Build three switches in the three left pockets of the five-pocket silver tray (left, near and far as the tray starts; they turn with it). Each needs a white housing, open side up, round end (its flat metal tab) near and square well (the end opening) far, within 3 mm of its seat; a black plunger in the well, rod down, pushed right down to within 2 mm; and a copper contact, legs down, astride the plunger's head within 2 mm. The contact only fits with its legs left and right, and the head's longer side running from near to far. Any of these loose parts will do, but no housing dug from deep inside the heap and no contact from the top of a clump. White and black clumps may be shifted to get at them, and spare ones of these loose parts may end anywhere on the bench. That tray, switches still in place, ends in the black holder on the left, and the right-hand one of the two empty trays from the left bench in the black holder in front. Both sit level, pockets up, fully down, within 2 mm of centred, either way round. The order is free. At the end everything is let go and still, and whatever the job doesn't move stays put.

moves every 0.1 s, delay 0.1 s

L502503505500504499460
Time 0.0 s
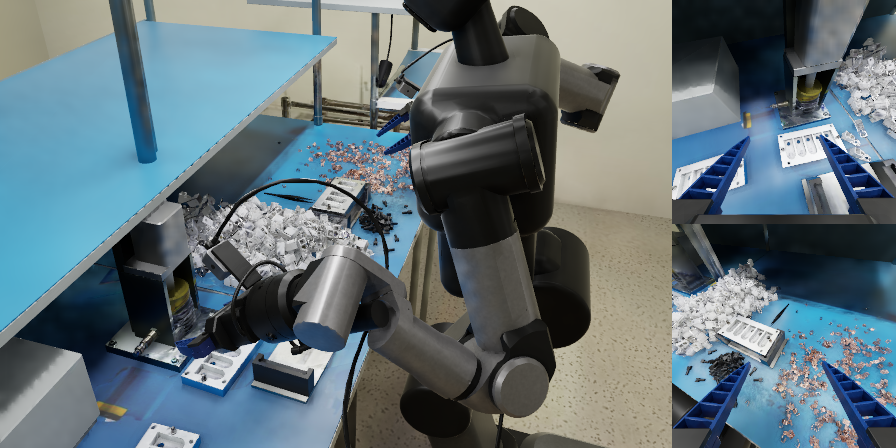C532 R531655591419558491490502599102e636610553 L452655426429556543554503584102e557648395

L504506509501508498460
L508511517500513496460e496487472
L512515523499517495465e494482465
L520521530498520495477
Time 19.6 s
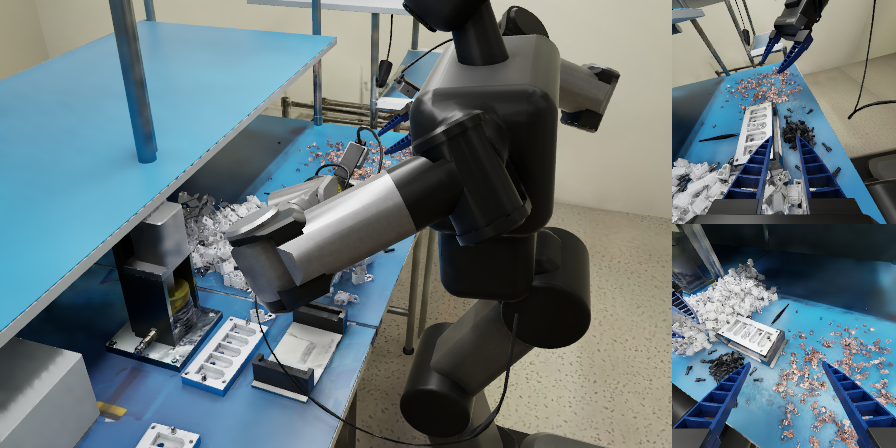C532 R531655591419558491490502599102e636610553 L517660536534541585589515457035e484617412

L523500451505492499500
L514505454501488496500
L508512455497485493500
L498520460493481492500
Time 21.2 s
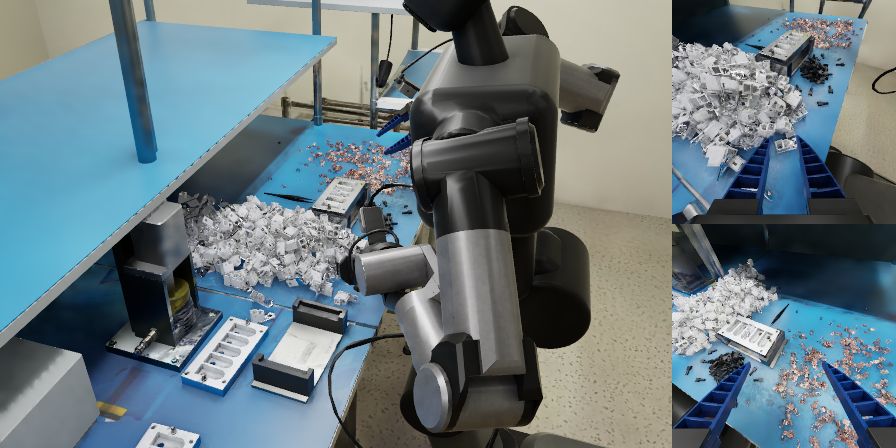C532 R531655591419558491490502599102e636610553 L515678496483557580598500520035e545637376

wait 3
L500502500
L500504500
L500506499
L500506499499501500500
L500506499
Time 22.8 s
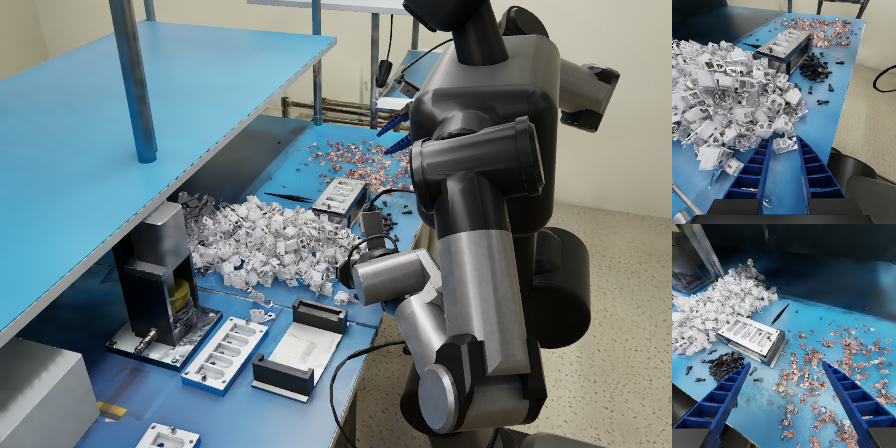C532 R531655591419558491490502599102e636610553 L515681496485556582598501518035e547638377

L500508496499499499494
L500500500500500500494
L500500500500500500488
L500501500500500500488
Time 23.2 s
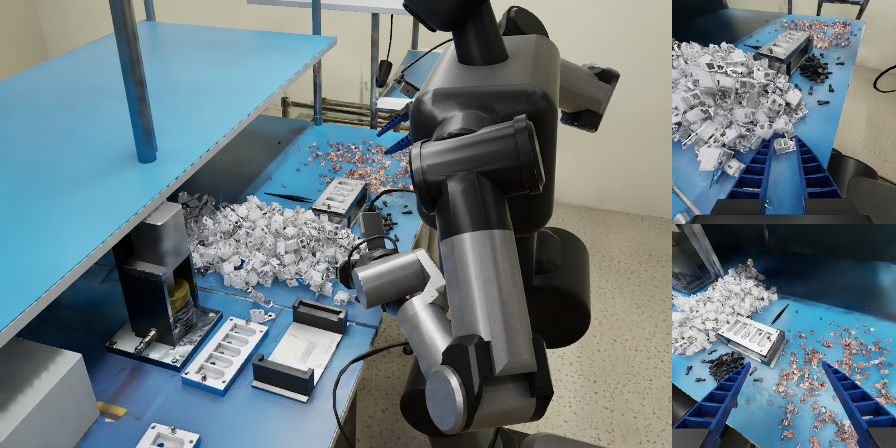C532 R531655591419558491490502599102e636610553 L515681496484555582598500519028e548638377

L500501500500500500488
L500501499500500500489
L500501499500500500491
L500502499499500500494
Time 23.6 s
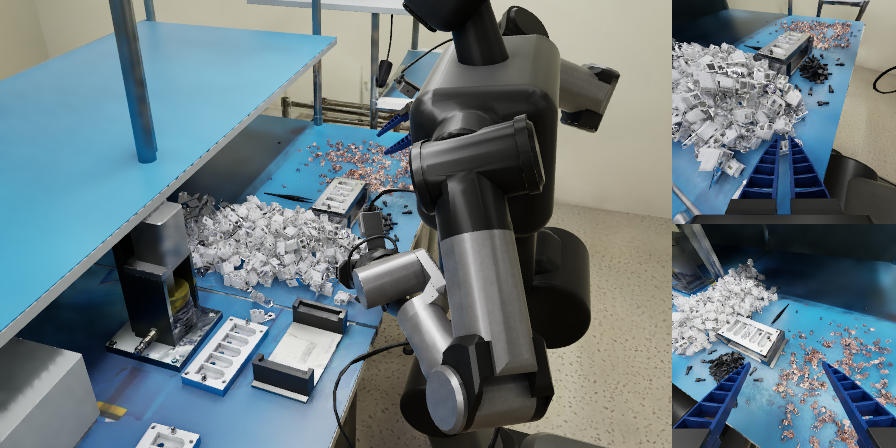C532 R531655591419558491490502599102e636610553 L515681497484555582598500519009e549638377

L500502499499500500495
hold
hold
hold
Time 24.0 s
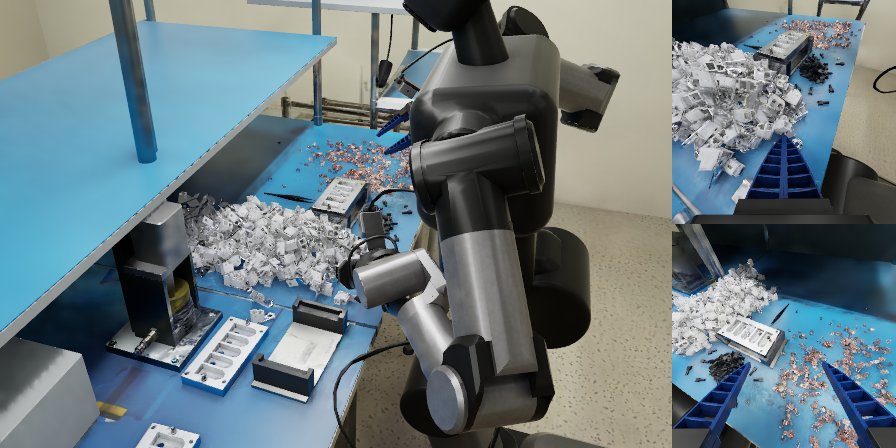C532 R531655591419558491490502599102e636610553 L515681497484555582598500519000e549638377

L500499499
L500497500
L499496498499500500537
L498496497497501500537
L498498497498501500526
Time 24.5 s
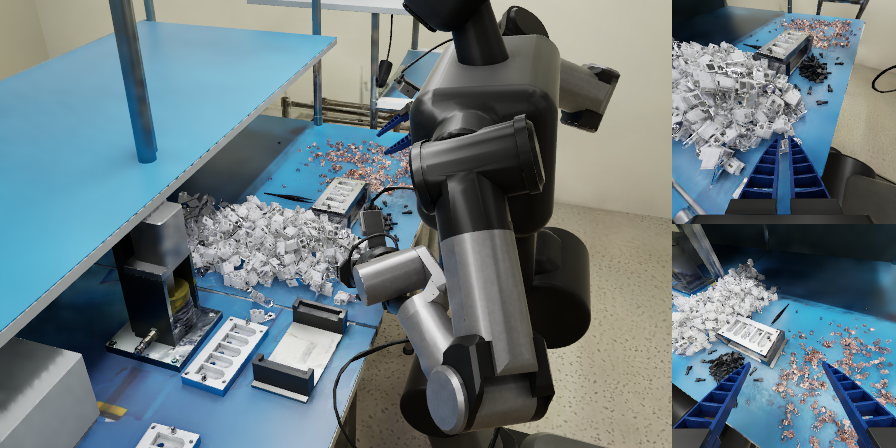C532 R531655591419558491490502599102e636610553 L516680496485557581598500518021e549638377

L497497499500500500507
L498499499e504500501
Le505501501
hold
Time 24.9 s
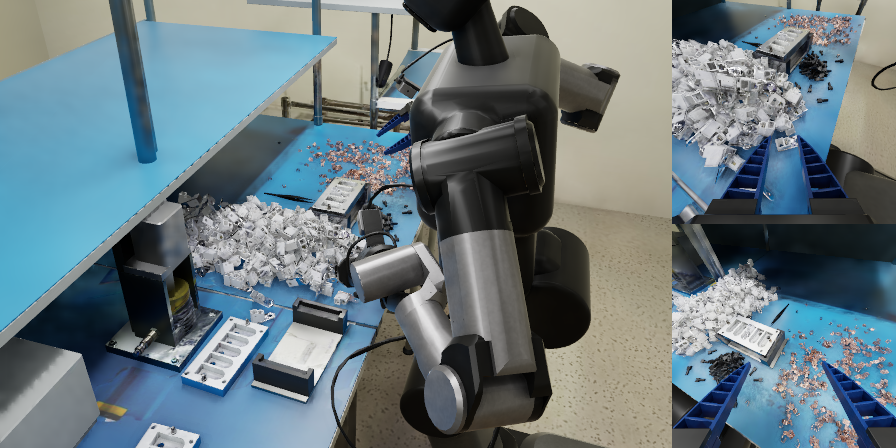C532 R531655591419558491490502599102e636610553 L515680495486558580598500518037e548638377

hold
hold
L500501500
L500503500
L499504500
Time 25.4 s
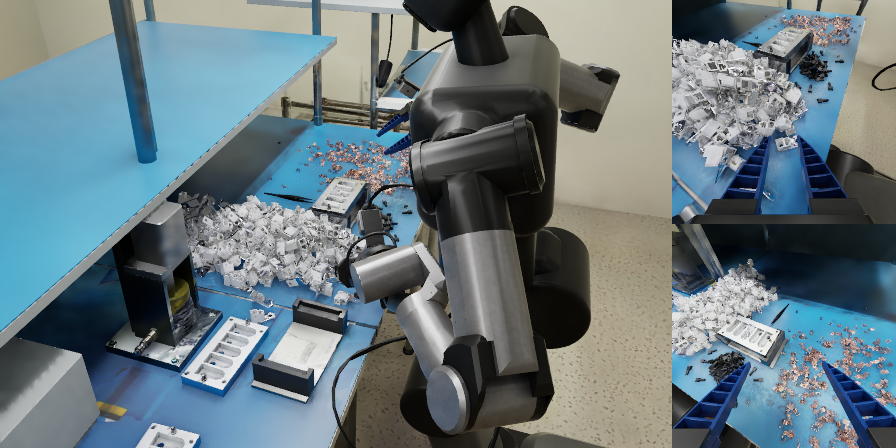C532 R531655591419558491490502599102e636610553 L515680495485558580598500518037e549638378

L500505500
L500503501
L501503501
L500504501
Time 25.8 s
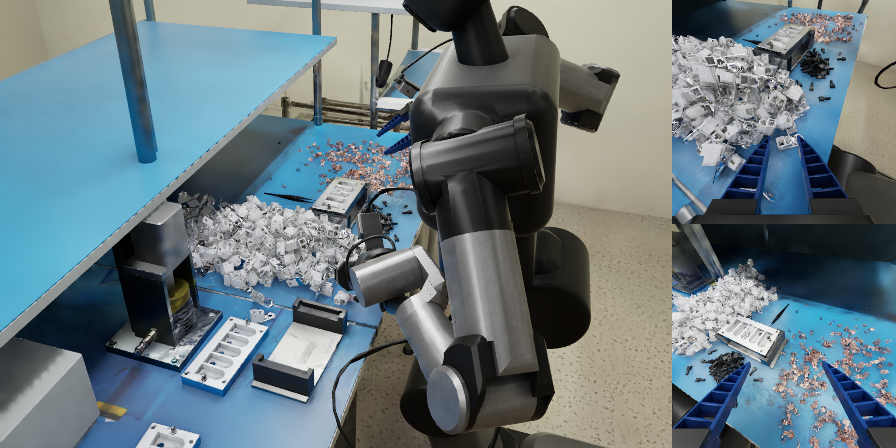C532 R531655591419558491490502599102e636610553 L515682495485558580598500518037e549638378

L500503500
L500502500
hold
hold
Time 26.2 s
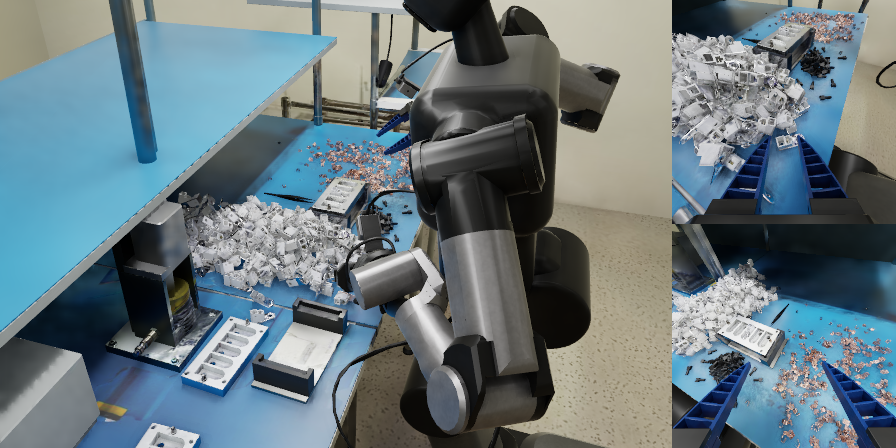C532 R531655591419558491490502599102e636610553 L515683495485558580598500518037e549638378

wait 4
L500501501501500501494
L500501501501500501494
L501501499500500500488
L501500499500500500488
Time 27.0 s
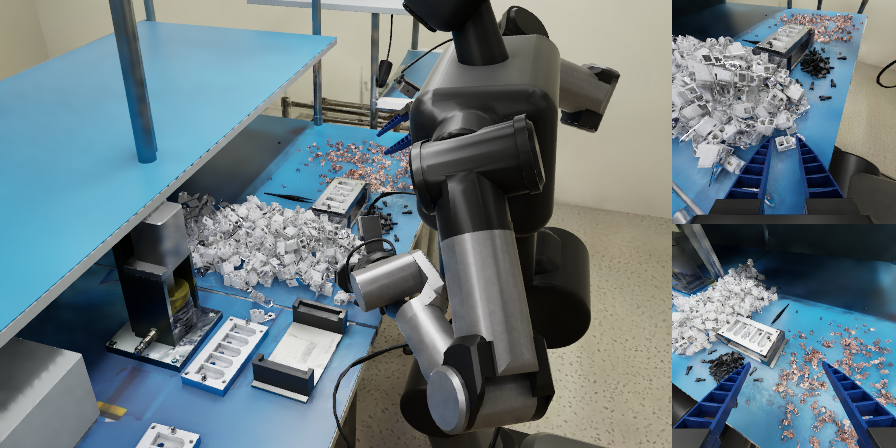C532 R531655591419558491490502599102e636610553 L515683495485557581598500518030e549638378

L501500500500500500488
L500500500500500500488
L500500500500500500494
L500500500500500500494
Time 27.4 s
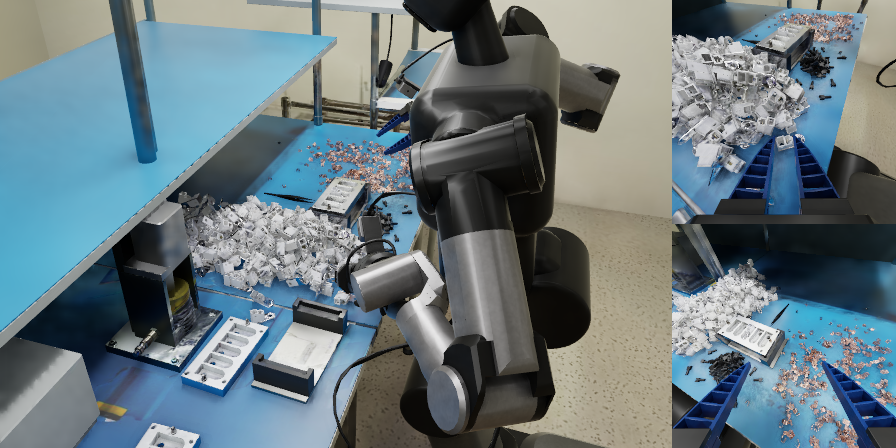C532 R531655591419558491490502599102e636610553 L515683495485557581598501518025e549638377

L500497499500500500494
L501495498500500500504
L500492498
L500490498
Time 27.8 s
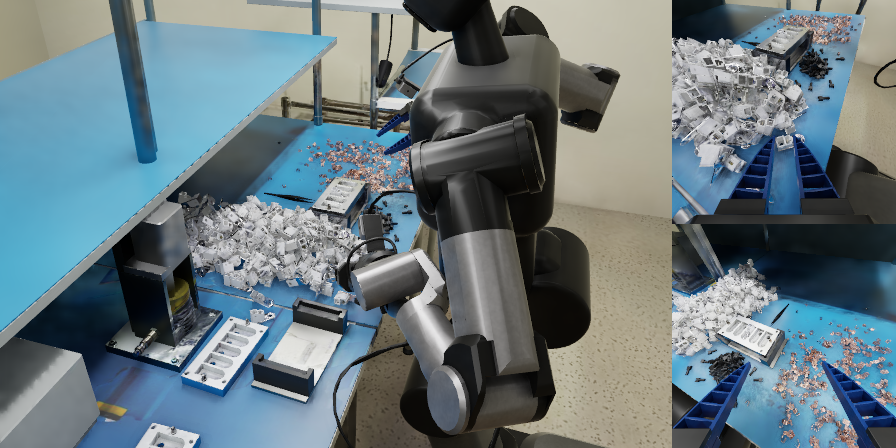C532 R531655591419558491490502599102e636610553 L515682495485557581598501518025e549638377

L500487498
L500486498
L500486502504503499500
L500485505509506499500
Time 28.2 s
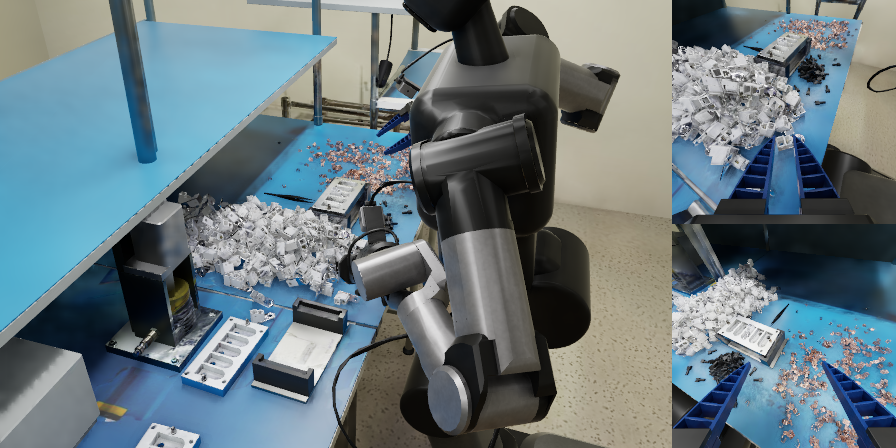C532 R531655591419558491490502599102e636610553 L516676495487556582599499517025e547636376

L498483506513508500500
L501480507515509500500
L502478507515508500500
L502477508516507499500
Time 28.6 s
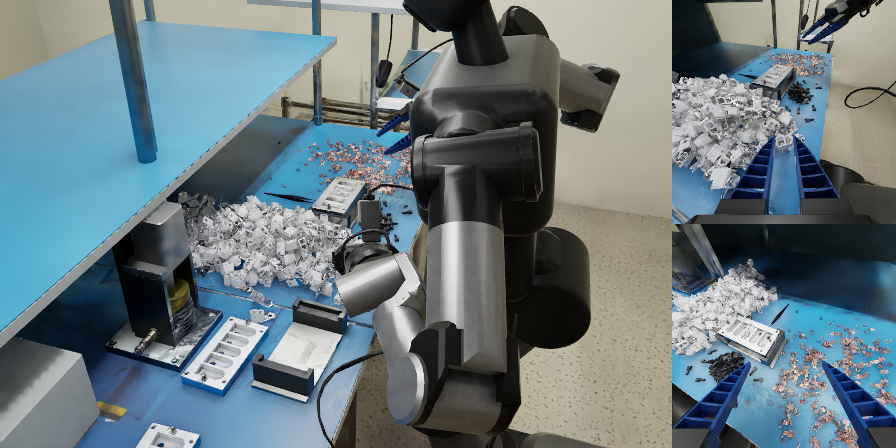C532 R531655591419558491490502599102e636610553 L517666499498535594600496503025e531629370

L502478508515505499500
L502480508512503500500e460484507
L501482510511501499500e474494510
L498485512510500498500
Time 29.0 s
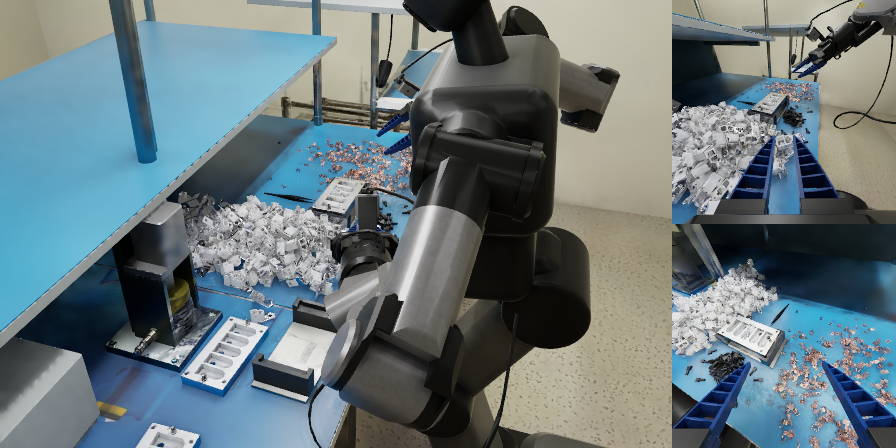C532 R531655591419558491490502599102e636610553 L517658502502517599600494499025e517623371

L496489514507499499500
L494491515505498499500
L491494517503497498500
L490497518501497499500
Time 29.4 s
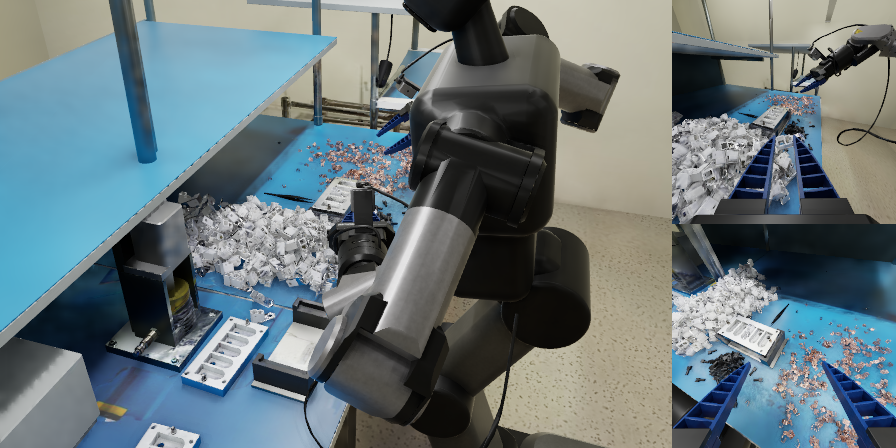C532 R531655591419558491490502599102e636610553 L515653508500507600600493500025e514626375

L488498520499497499500
L488500521497498499500
L487500523495500500500
L486501525493502501500
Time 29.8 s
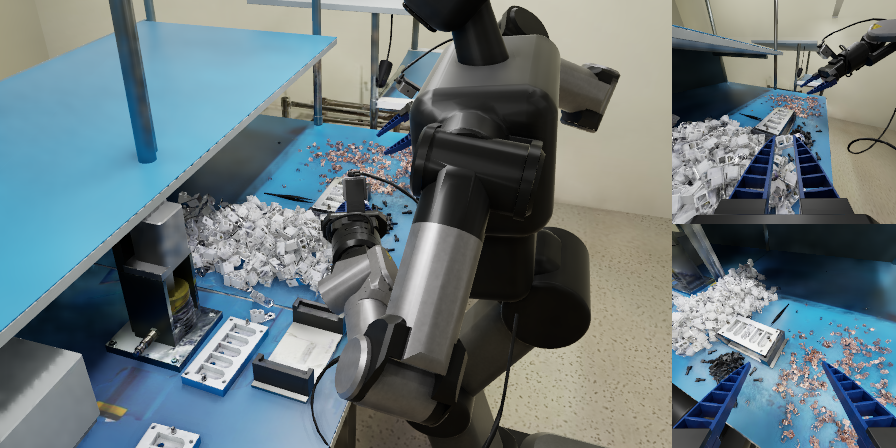C532 R531655591419558491490502599102e636610553 L511654516499511599600492502025e521637382

L486502528491505501500
L487502531490508503500
L487503535489512505500
L489505538488515504500
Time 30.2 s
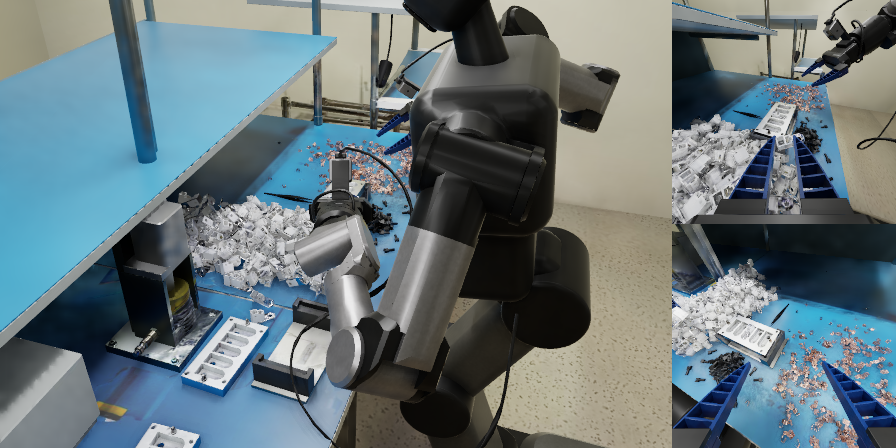C532 R531655591419558491490502599102e636610553 L507656528508526596600493493025e515642397

L491506540487519505500
L492508540487521507500
L492507537489520507500e466472565
L495508534490519506500
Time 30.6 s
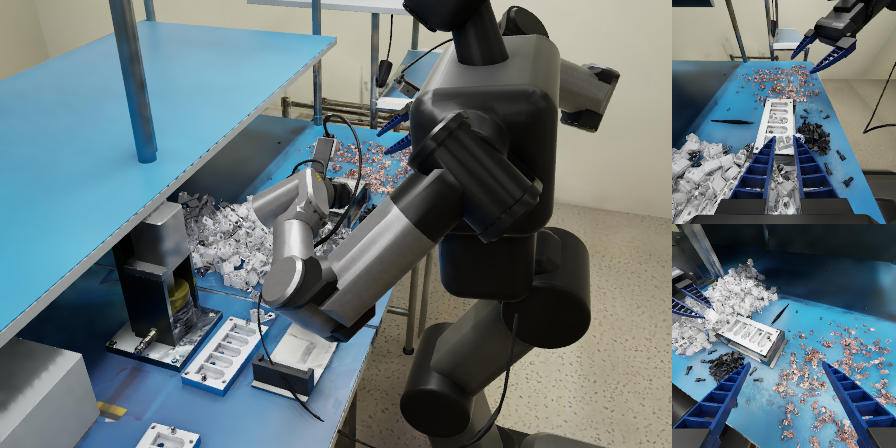C532 R531655591419558491490502599102e636610553 L503661543531545584594497467025e494633420

L495506529493515505500
L495504524495513505500
L497504517497510504500
L498501513499507503500
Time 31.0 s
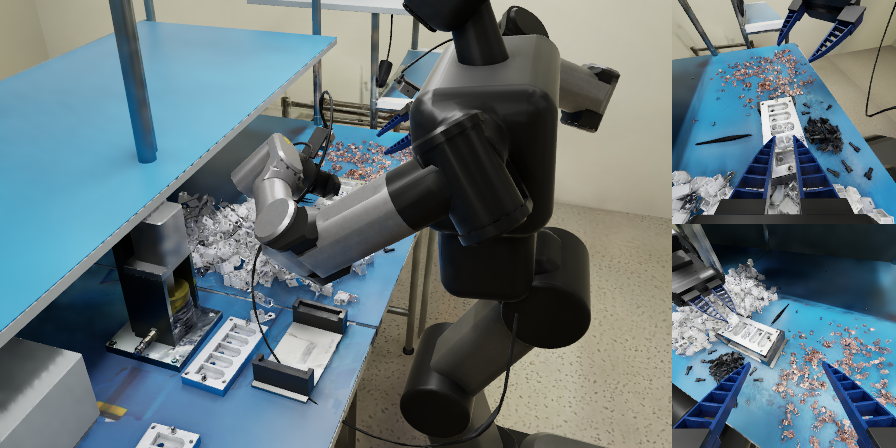C532 R531655591419558491490502599102e636610553 L502664554544555570585500447025e490624441

L500506506499504501500
L500509503e499495505
L501508500e498496500
L499507499
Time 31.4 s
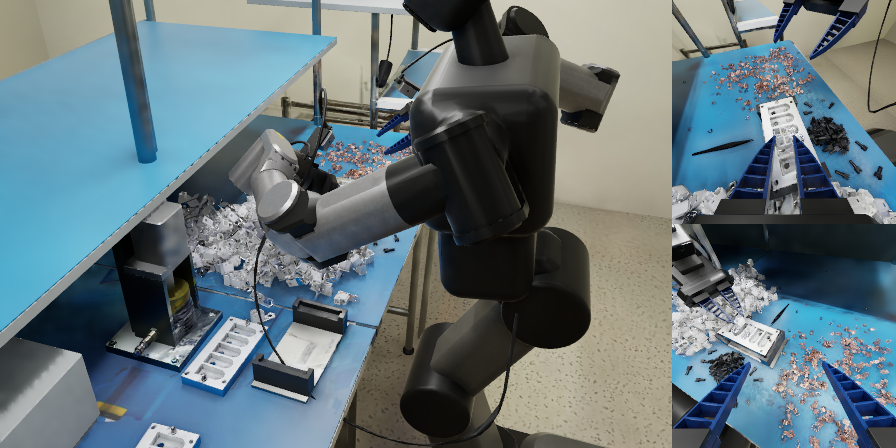C532 R531655591419558491490502599102e636610553 L501667556547556568582501442025e490622447

L500503500
hold
hold
hold
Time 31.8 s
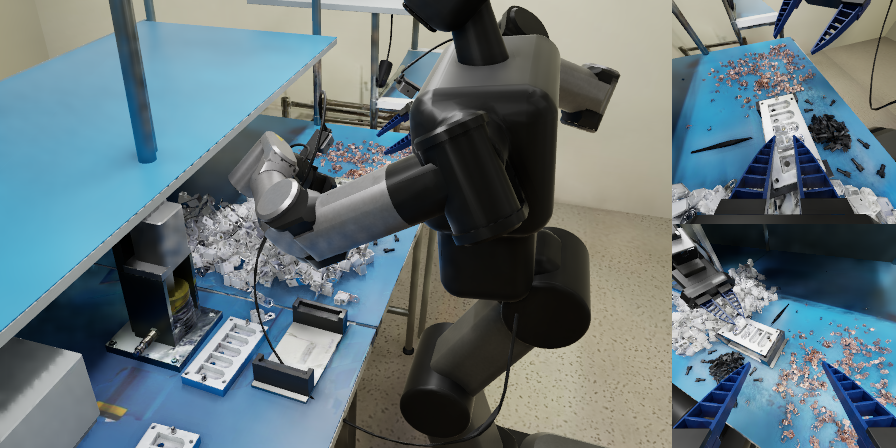C532 R531655591419558491490502599102e636610553 L501668556547557568582501442025e490621447

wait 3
L500501500
L500502499
L499503499
L499504499
L499504500
L499504500
L499504500e497495499
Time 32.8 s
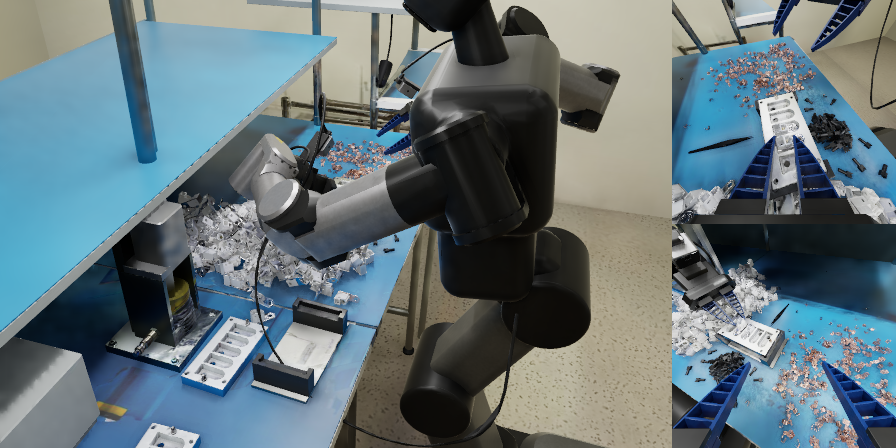C532 R531655591419558491490502599102e636610553 L501669556547557567582501442025e490622448

L500504500e496495499
L498504499
L498506499
L500500500500500500500
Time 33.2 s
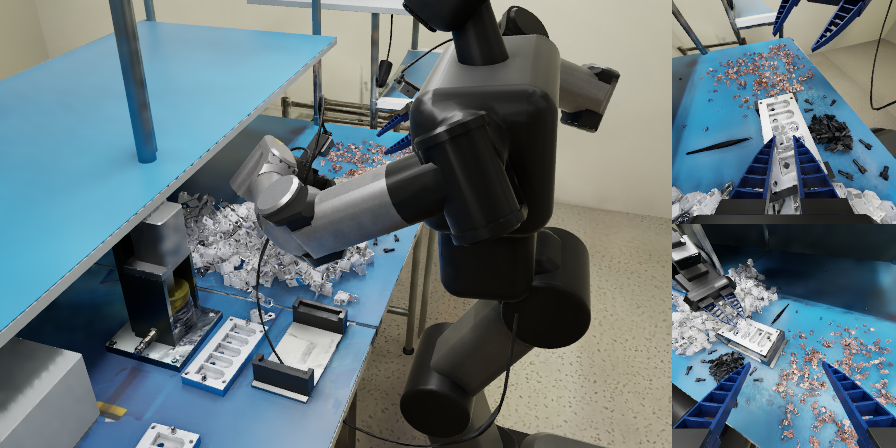C532 R531655591419558491490502599102e636610553 L501670556548556568582500442025e490620448

hold
hold
hold
L500499499
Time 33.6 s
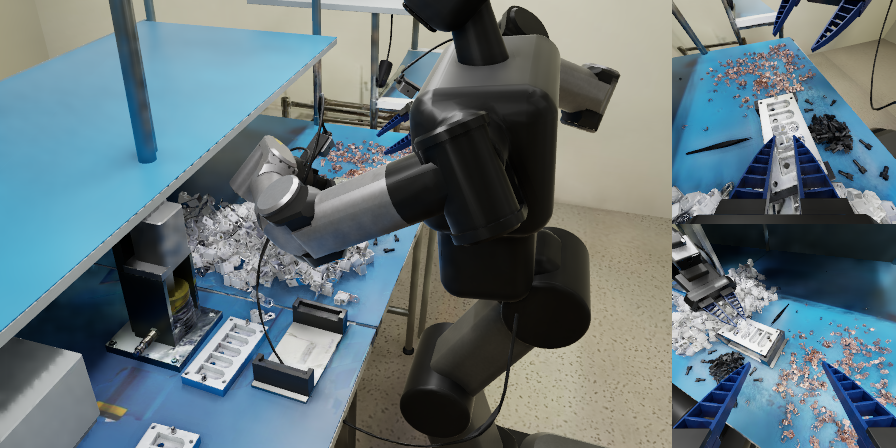C532 R531655591419558491490502599102e636610553 L501670557548556568582500442025e490620448

L500498497
L499498497499499501500
L498499498
hold
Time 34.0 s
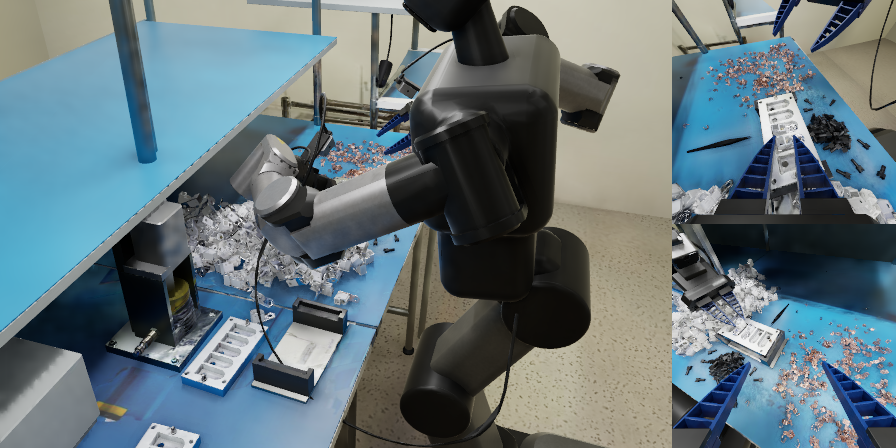C532 R531655591419558491490502599102e636610553 L502669556547557568582500443025e489620447

L499500500
L499502500
L499503500
L499503501e497495501
L499504500e497495501
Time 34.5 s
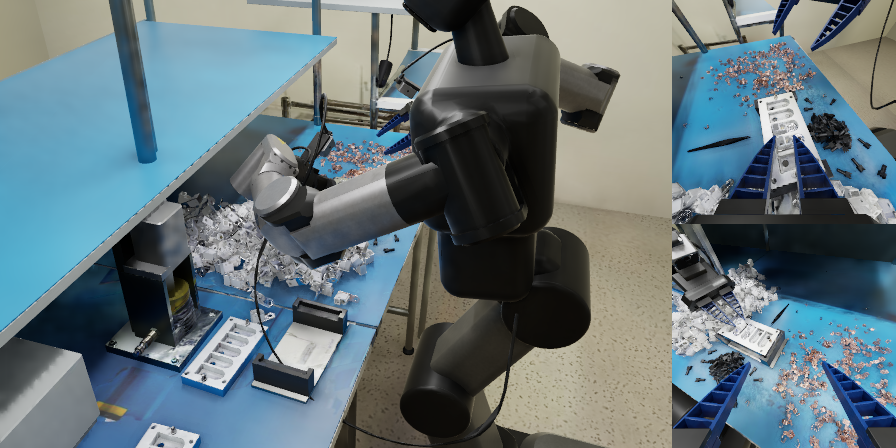C532 R531655591419558491490502599102e636610553 L502669556547557568582500443025e489620447

L497505499
L497505499
L500500500500500500500
hold
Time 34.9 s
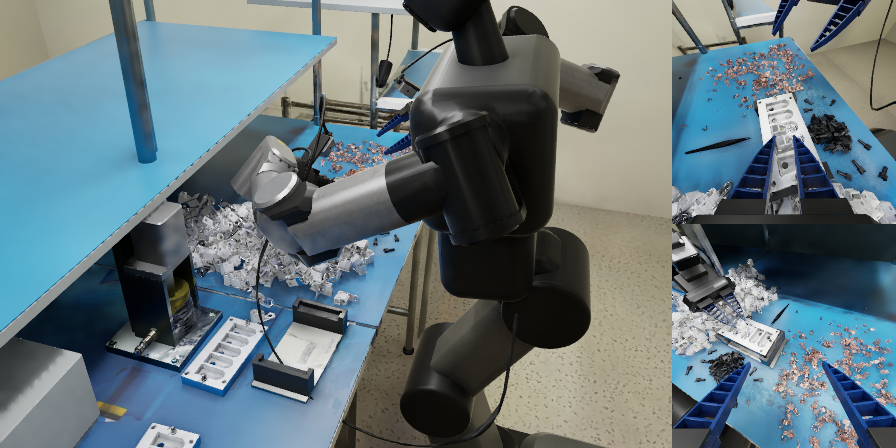C532 R531655591419558491490502599102e636610553 L502670556547556568582500443025e488619447

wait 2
L499499499
L499497498
L499497498
L499498499
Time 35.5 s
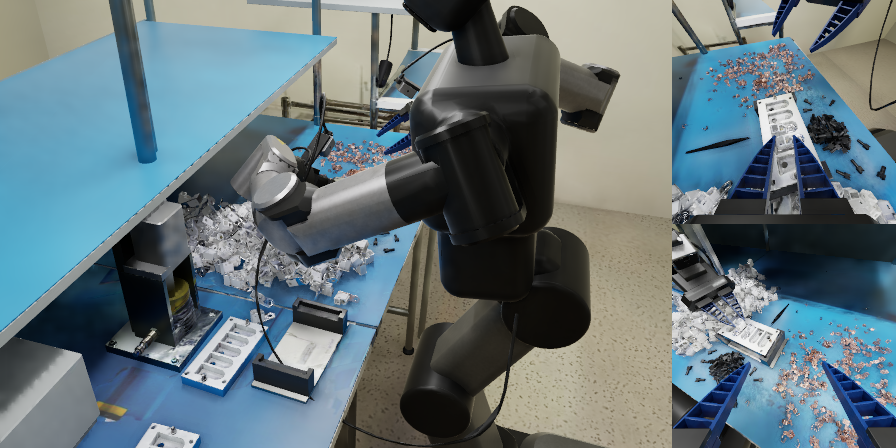C532 R531655591419558491490502599102e636610553 L502669556547556568582500443025e488619446

hold
L499500500
L499502500
L499503500e498495501
L500503500e498495502
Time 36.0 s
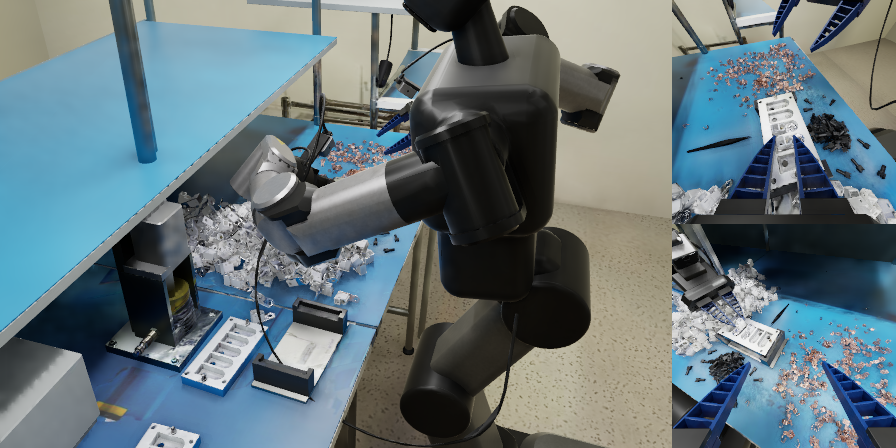C532 R531655591419558491490502599102e636610553 L502669556547556568582500443025e488619446

L498504500
L498504500
L498504500
L500500500
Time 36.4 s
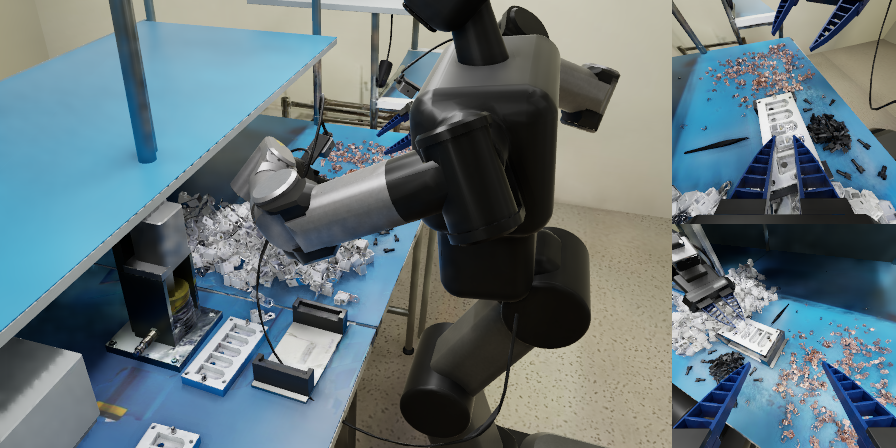C532 R531655591419558491490502599102e636610553 L502670556548556568582500443025e487618447

hold
hold
hold
hold
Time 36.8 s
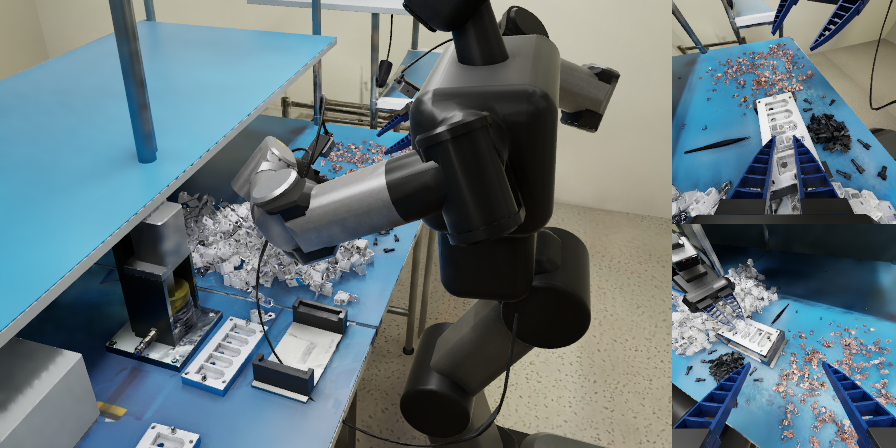C532 R531655591419558491490502599102e636610553 L502670556547556568582500443025e487618447

L499502500
L498504500
L498504500
L500500500
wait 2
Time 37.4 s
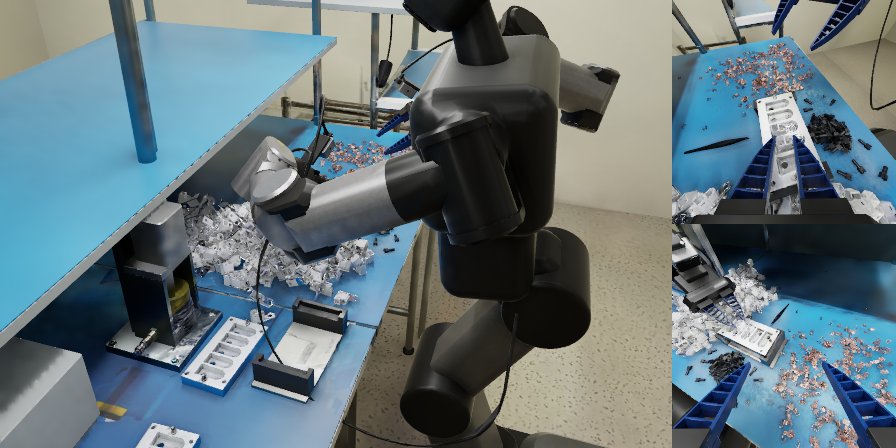C532 R531655591419558491490502599102e636610553 L502670556547556568582500443025e488618447

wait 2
L499499500
L499497500
L498496500500499500500
L499496500
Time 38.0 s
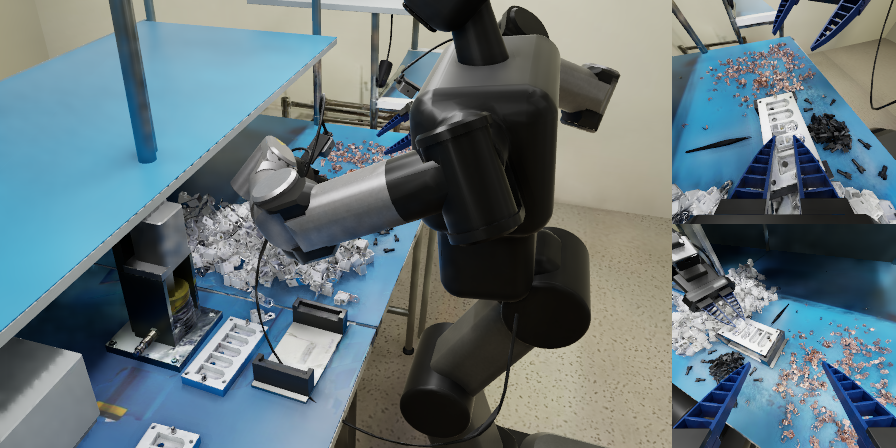C532 R531655591419558491490502599102e636610553 L502669556547556568582500443025e487617446

L500498500
L500500500
L500502500
L499503500
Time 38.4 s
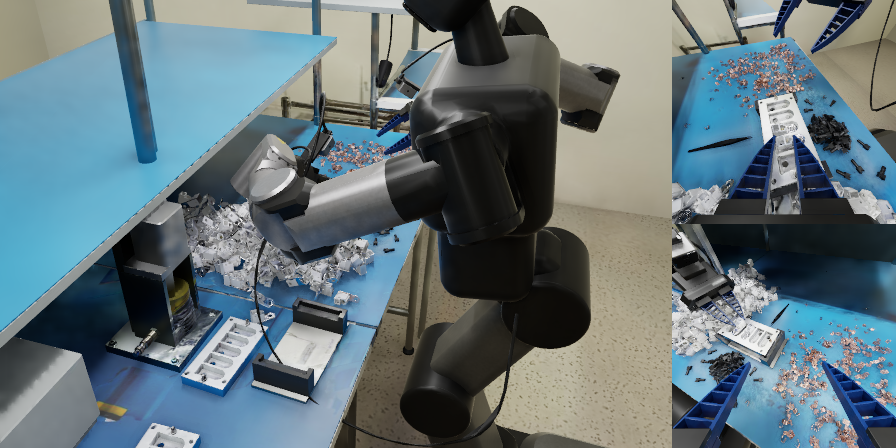C532 R531655591419558491490502599102e636610553 L501669556546556568583500444025e487617446

L500504500
L501504500
L501504500e499497501
L501503500e498496501
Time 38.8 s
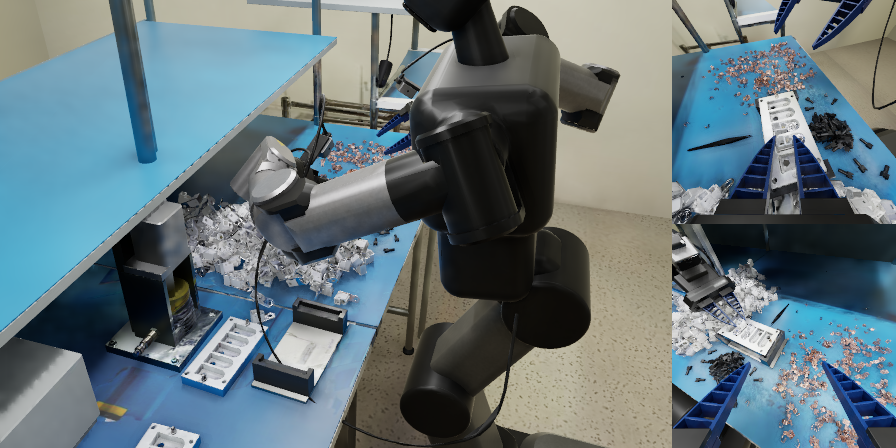C532 R531655591419558491490502599102e636610553 L501670556546556568583500444025e487617446

L500505499
L500506499
L500500500
hold
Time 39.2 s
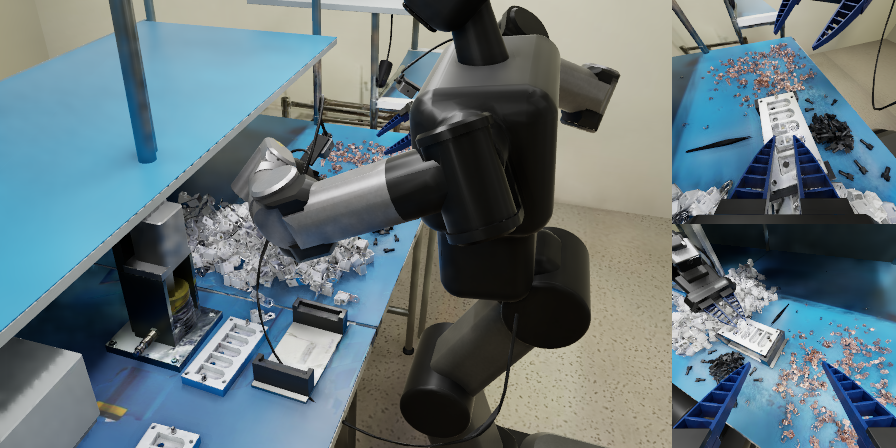C532 R531655591419558491490502599102e636610553 L501670556547556569583500444025e487616447

hold
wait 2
L500502499
L500503499500498500500
L500504499
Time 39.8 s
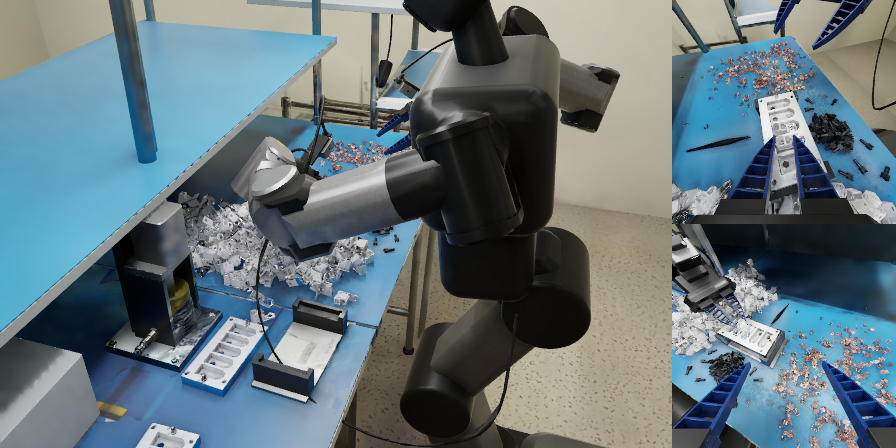C532 R531655591419558491490502599102e636610553 L501670556546556569583500444025e487616447

L501506498
L501506498
L500500500
hold
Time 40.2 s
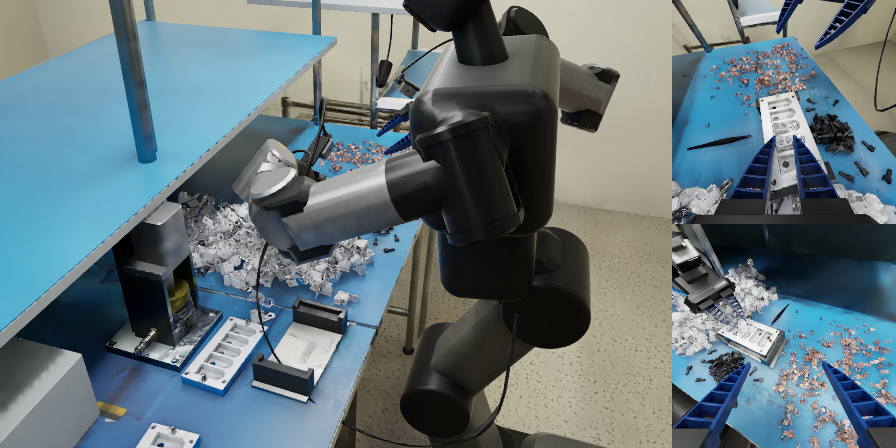C532 R531655591419558491490502599102e636610553 L501671556545556570584500445025e486617446

hold
hold
hold
L499499500501499503500
L498498500502499506500
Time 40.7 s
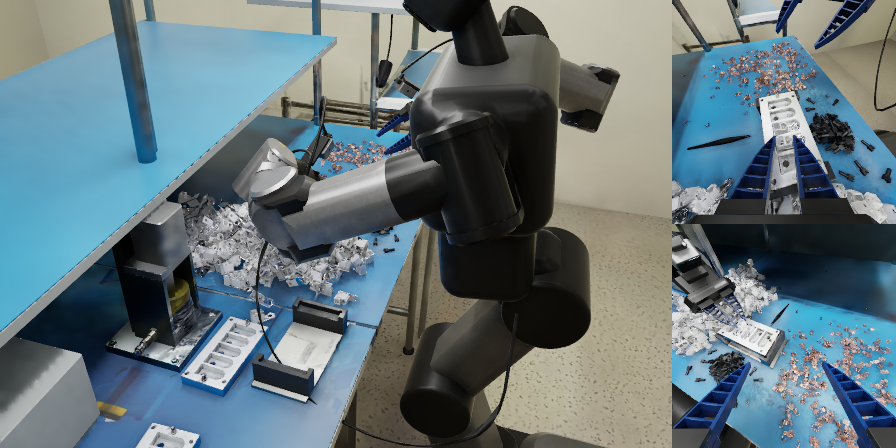C532 R531655591419558491490502599102e636610553 L501670556544557569584501445025e486616445

L499499499502499504500
hold
hold
hold
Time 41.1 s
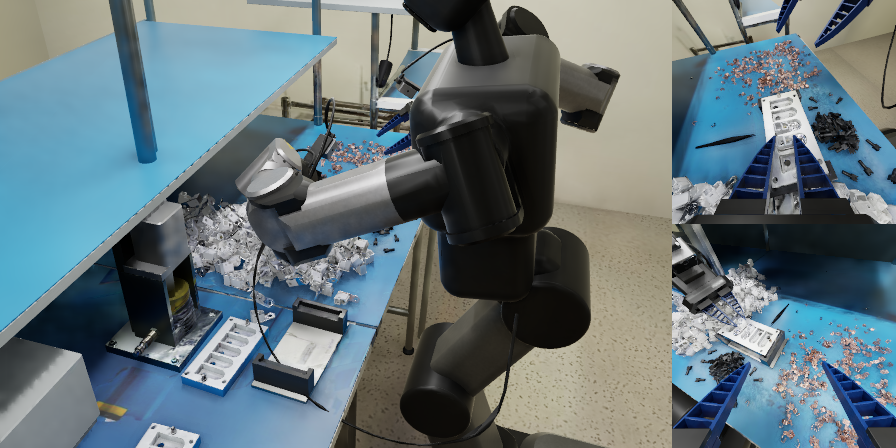C532 R531655591419558491490502599102e636610553 L501670556541557571584506446025e485616443

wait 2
L500501500499501501500
L500502500
L501503501
L501504500
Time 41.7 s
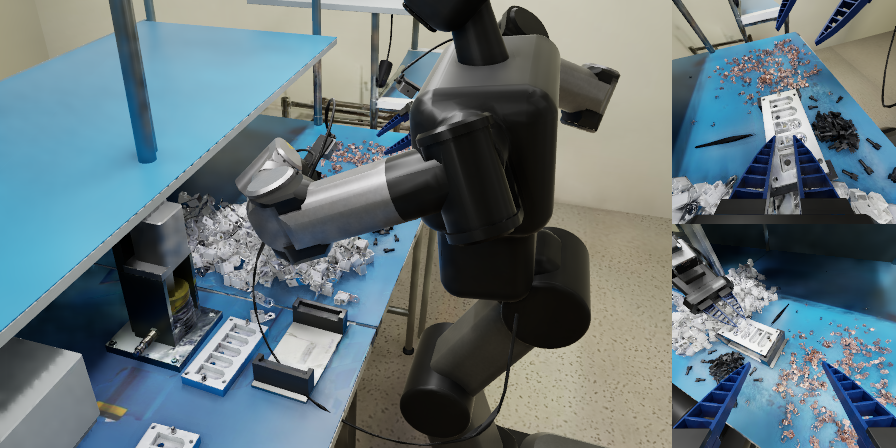C532 R531655591419558491490502599102e636610553 L501671556541558570584506446025e485616444

L501503500
L501503500
L502502500
L501502500
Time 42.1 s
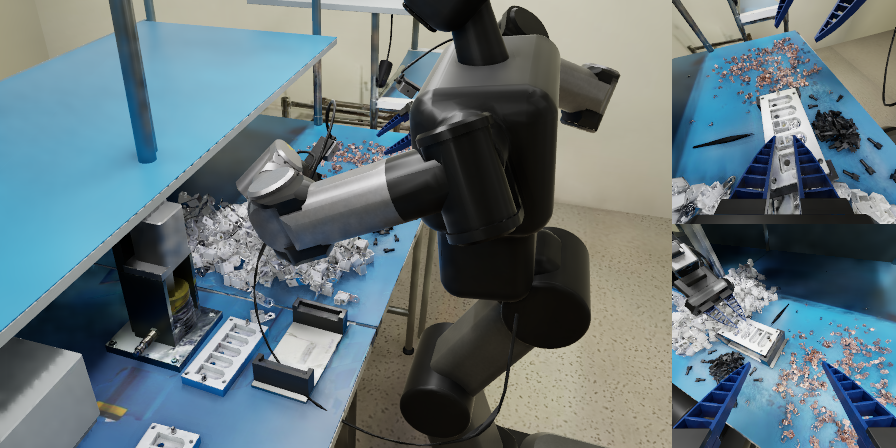C532 R531655591419558491490502599102e636610553 L501672556541558570584506446025e486616444

hold
hold
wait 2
L500500500500500500514
L500500500500500500510
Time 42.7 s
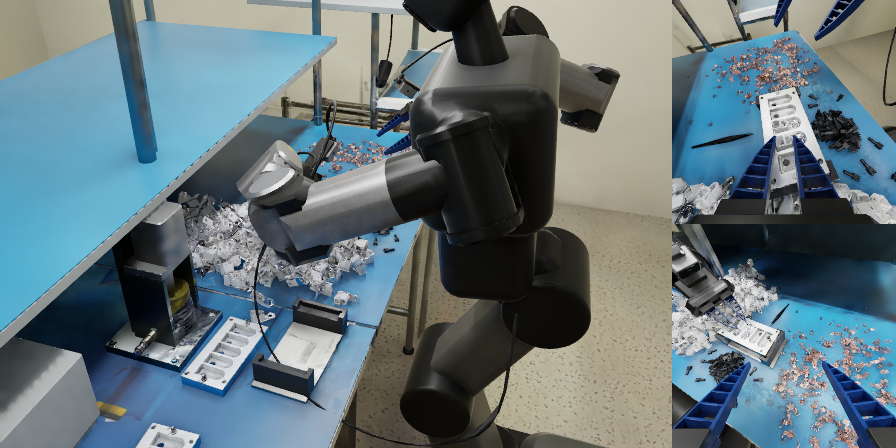C532 R531655591419558491490502599102e636610553 L501672556541558570584506446027e486616444

L500500500500500500505
hold
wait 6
L500497500
L500495500
